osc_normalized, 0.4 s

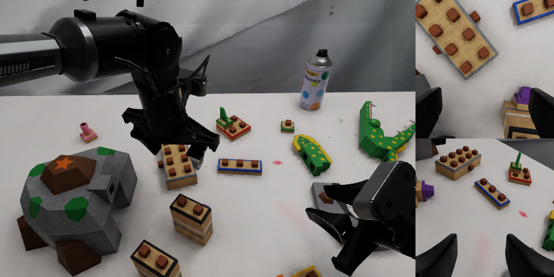R 270 -175 104, 67 57 -48, 70 -70 13, 44. L 370 58 121, 16 -2 -99, -41 -91 -5, 79. Camera 27 -15 471, 73 4 -68, 0 -100 -5

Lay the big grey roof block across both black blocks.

[0.000, 0.000, 0.000, 0.000, 0.000, 0.000, 0.11, 0.169, 0.028, -0.067, -0.050, -0.016, 0.438, -0.59]
